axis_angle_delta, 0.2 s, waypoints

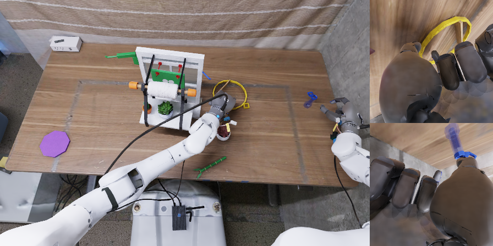R 596 -643 105, 69 28 -67, -37 93 0, 38, tips -37 -142 234, -34 -186 235, -14 -149 135, 6 -152 126, 27 -155 120. L 609 -229 39, 35 -7 -93, 89 -28 36, 27, tips -41 148 231, -41 182 231, -9 138 133, 10 140 129, 36 142 125. Camera 72 -47 947, 45 1 -89, 2 -100 0

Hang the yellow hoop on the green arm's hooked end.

right gripper: 3.9; thumb: 0.0 0.0 0.0; index: 0.0 0.1 0.0; middle: 0.0 0.0 0.0; little: 0.0 0.0 0.0
left position: 1.8 0.1 -1.5; rotation: 0.32 0.95 0.07 7.0; gripper: 2.6; thumb: 0.0 -0.1 0.0; index: 0.0 0.0 0.0
